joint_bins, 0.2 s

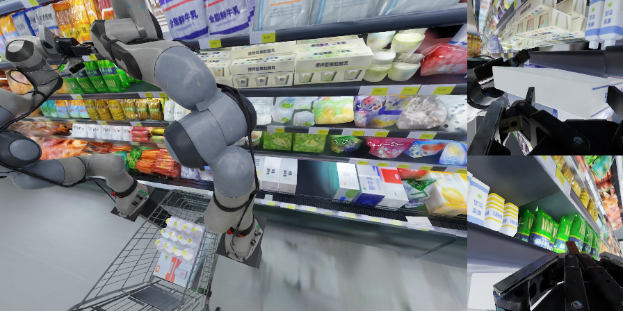R joints 70 -13 -16 -96 8 134 -13, 377 155 207, 33 71 -63, -90 44 2, 0. L joints 15 -45 8 -123 -70 97 70, 381 295 247, 50 -83 -23, 83 54 -13, 88. Camera -230 -561 442, 55 34 -76, 33 -93 -18

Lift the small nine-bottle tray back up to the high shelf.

128 131 127 131 130 128 126 0 128 130 128 129 127 129 129 255
